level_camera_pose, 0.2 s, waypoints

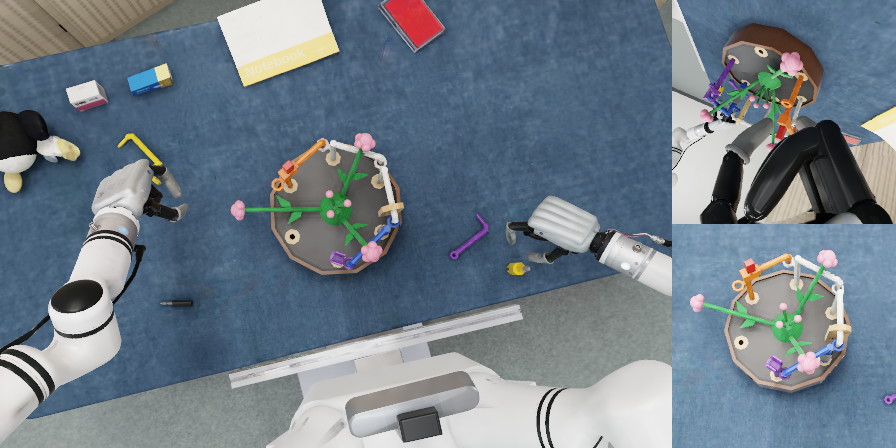R 357 951 49, -49 70 -52, -74 -1 67, 32, tips -22 100 118, -37 127 139, -30 83 79, -44 83 63, -60 81 54. L -247 793 117, 73 68 8, -42 36 83, 21, tips 16 99 119, 42 119 139, 32 81 77, 43 81 61, 56 86 48. Camera 1008, 0 99 10, 100 0 0
R589738262451570448426499567032t500500500i500500500m500500500r500500500l500500500 L438698279573568508458536583021t500500500i500500500m500500500r500500500l500500500

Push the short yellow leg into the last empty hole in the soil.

R590738260451570448426499568039 L437699279572569508458535584027t500500499
